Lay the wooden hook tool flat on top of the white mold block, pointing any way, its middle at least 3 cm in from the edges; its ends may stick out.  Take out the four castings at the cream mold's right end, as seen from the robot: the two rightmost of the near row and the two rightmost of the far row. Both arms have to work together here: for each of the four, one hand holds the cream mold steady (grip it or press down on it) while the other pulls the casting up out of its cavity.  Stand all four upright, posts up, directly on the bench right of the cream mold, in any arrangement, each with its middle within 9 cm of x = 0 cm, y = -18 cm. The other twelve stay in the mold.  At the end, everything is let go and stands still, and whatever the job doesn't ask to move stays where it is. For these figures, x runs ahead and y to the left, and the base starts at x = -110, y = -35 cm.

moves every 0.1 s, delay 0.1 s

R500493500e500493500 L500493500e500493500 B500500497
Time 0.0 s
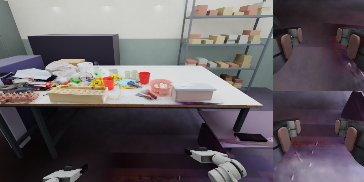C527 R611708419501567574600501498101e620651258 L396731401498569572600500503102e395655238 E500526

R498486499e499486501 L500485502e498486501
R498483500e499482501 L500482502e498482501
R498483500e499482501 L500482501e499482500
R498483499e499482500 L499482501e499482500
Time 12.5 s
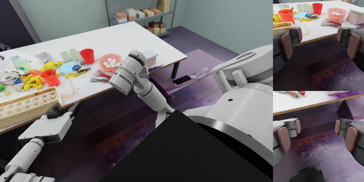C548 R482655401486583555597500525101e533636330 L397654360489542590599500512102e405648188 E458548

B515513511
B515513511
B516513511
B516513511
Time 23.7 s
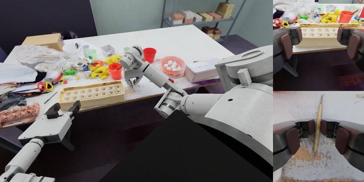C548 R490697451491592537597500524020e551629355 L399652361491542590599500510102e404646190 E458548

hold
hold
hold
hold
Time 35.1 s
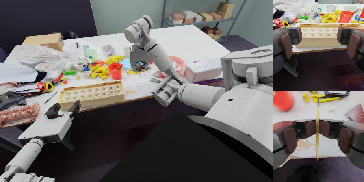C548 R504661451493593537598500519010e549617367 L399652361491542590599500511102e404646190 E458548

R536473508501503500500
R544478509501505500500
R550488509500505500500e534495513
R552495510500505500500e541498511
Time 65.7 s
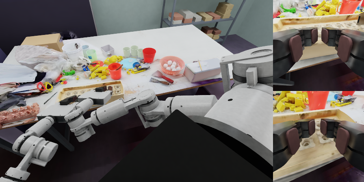C548 R444678419514552585599496486024e510610336 L396675393504548588600499496022e388630214 E458548

R501501501
R500501501
hold
hold
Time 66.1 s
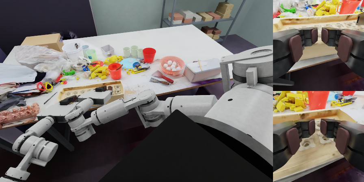C548 R444678419514552585599496486024e510610336 L396675393504548588600499496022e388630214 E458548

hold
R501501499
R501501499
R502502500
R502502500
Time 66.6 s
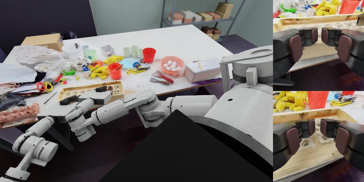C548 R444679419514552584599496486024e510611336 L396675393504548588600499496022e388630214 E458548

R502502500
hold
R501501500
R502502500
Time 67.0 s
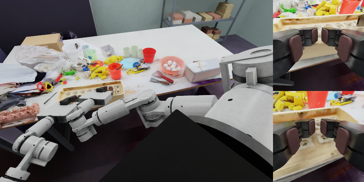C548 R445680419514552584599496486024e511611337 L396675393504548588600499496022e388630214 E458548

R502502500
R501502500
hold
hold
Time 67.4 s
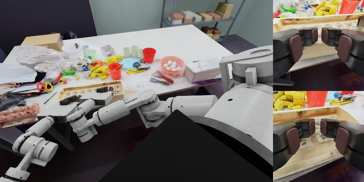C548 R445680419514552584599496486024e511612337 L396675393504548588600499496022e388630214 E458548

Re498496503
Re498496503
hold
hold
hold
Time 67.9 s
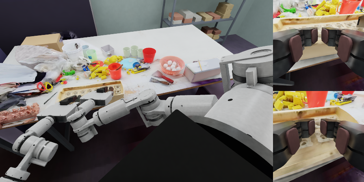C548 R446680419514551585599496486024e511611337 L396675393504548588600499496022e388630214 E458548

hold
hold
hold
hold
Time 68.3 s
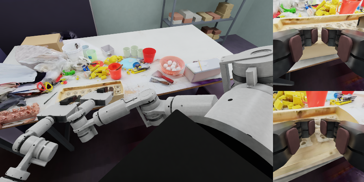C548 R446681419514552585599496486024e511611337 L396675393504548588600499496022e388630214 E458548

R500501500
R499502500
R499502500
hold
R500501500500500500493
R500501501500500500493
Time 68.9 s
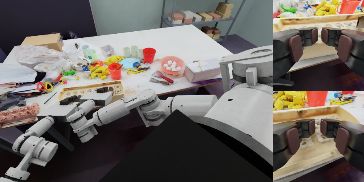C548 R445681419514551585599497486021e511611337 L396675393504548588600499496022e388630214 E458548

hold
hold
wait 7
R500496500
R500493500
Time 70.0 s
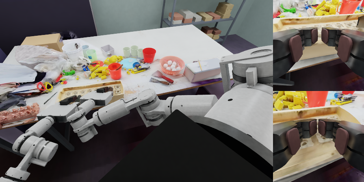C548 R445681419514551585599497486017e511611337 L396675393504548588600499496022e388630214 E458548

R499493498500500500513
R499495496500500500513
R499497496
R499499496
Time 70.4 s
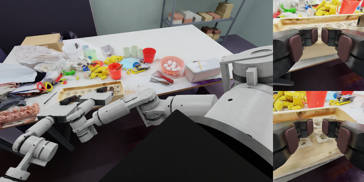C548 R446680418514552584599496486030e511611338 L396675393504548588600499496022e388630214 E458548

R499500497
R499500498
R500501500
R500501502
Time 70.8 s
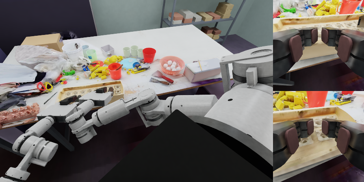C548 R445679417514552584599496486030e511611337 L396675393504548588600499496022e388630214 E458548

hold
R500501501
R501502502
R501501502
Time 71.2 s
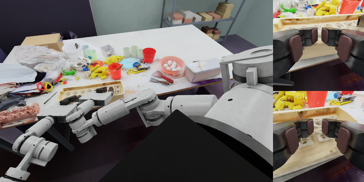C548 R445680418514552584599496486030e511611337 L396675393504548588600499496022e388630214 E458548

R500501502
R500502501
R500502500
R500502500
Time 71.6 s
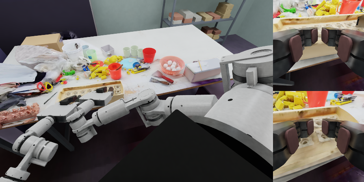C548 R445680418514552585599497486030e511611337 L396675393504548588600499496022e388630214 E458548

hold
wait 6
R500501499
R500502499500500500496
R500502500
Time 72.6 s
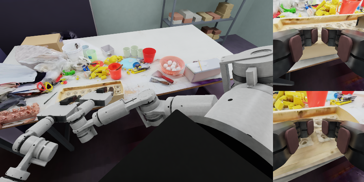C548 R445681418514551585599496486028e511611337 L396675393504548588600499496022e388630214 E458548

hold
hold
hold
hold
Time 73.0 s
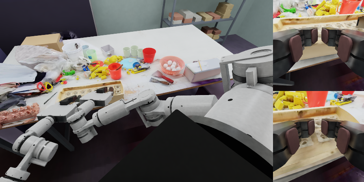C548 R445681419514551585599496486026e511611337 L396675393504548588600499496022e388630214 E458548

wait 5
R500501500500500500493
R500502500500500500493
hold
hold
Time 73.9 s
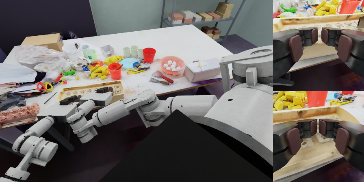C548 R445681419514551585599497486018e511611336 L396675393504548588600499496022e388630214 E458548

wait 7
R500497499
R500493500
R500493497498504501513
R499493493496508503513
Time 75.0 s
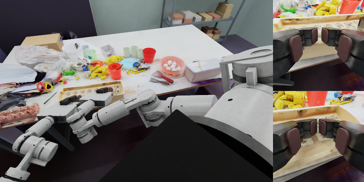C548 R446681418515552584599497485023e510611336 L396675393504548588600499496022e388630214 E458548

R498496495498505502500
R498499498
R500501500
R500502501
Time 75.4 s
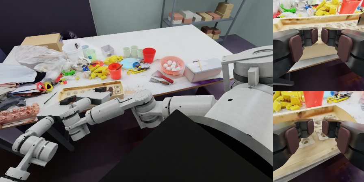C548 R445679416518555582598499479031e506607333 L396675393504548588600499496022e388630214 E458548

R500502501
R500501501
R501501502
R501502502
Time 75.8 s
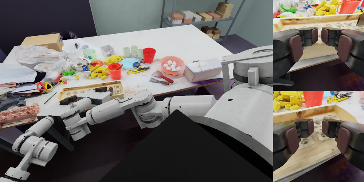C548 R445680417518554582598498479030e506607333 L396675393504548588600499496022e388630214 E458548

hold
R500501500e498496503
R500502500e498496503
R499500502
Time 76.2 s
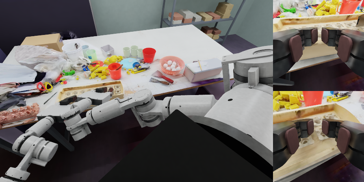C548 R445681417519554582598499479031e506607333 L396675393504548588600499496022e388630214 E458548

R500501501
R500502500
hold
hold
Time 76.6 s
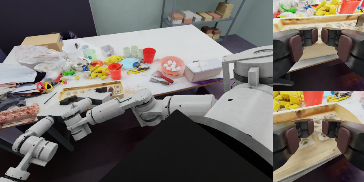C548 R445681418518554582598499479030e506607334 L396675393504548588600499496022e388630214 E458548

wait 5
R500500500500500500495
R500501500500500500495
hold
hold
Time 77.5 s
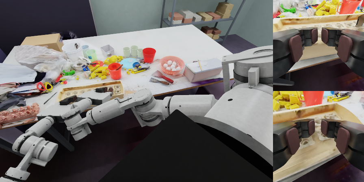C548 R445681418518554582598499479025e506607333 L396675393504548588600499496022e388630214 E458548

R500501500500500500493
R500501501500500500493
hold
R501501500
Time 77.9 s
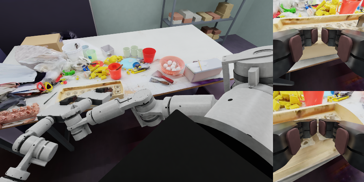C548 R445681418518554582598499479018e506607333 L396675393504548588600499496022e388630214 E458548

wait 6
R500497500
R500494500
R500496500500500500509
R500499500500500500509
R500500501
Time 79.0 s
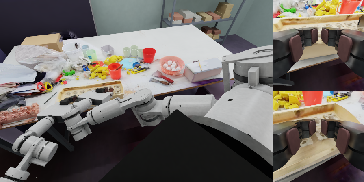C548 R446681417519554582598498479024e506607334 L396675393504548588600499496022e388630214 E458548

R499501502
R500501502
R500502501
R501502501
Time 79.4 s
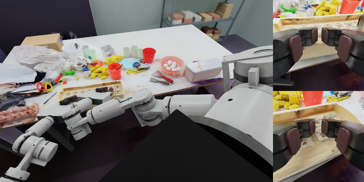C548 R445681418519554582598499479026e506607334 L396675393504548588600499496022e388630214 E458548

R500502501
R500502500
R500501500
R500502500
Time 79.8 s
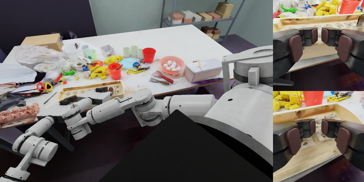C548 R445681418518554582598499479026e506607334 L396675393504548588600499496022e388630214 E458548

R500503500
R500502500
hold
hold
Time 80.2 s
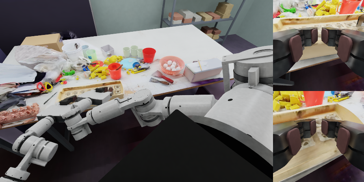C548 R445681418518554582598499479025e506607333 L396675393504548588600499496022e388630214 E458548

hold
R500497500
R500493500
R501492501
R500491501
R500495502
